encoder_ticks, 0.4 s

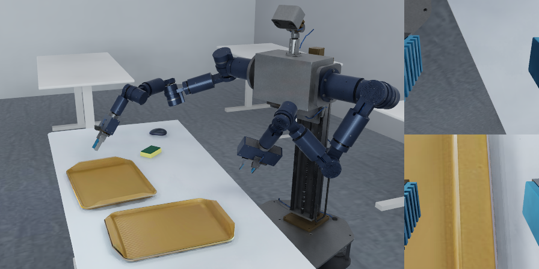R joints 154 -46 28 63 54 -55 -137, 705 -623 114, 60 -7 -80, -34 -93 -17, 47. L joints -108 -109 136 -111 -29 109 -112, 386 31 122, -10 -58 -81, 73 -59 33, 48. Torso joints 542. Base. Head 0 52. Camera 1648 1101 870, -64 -68 -34, -73 69 0
3800,1527,2363,2768,2667,1419,487,47,823,812,3599,784,1715,3290,779,48,542,0,0,2048,2048,2640

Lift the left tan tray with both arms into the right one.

3799,1516,2374,2769,2665,1409,519,47,823,812,3599,784,1715,3290,779,47,542,0,0,2048,2048,2639
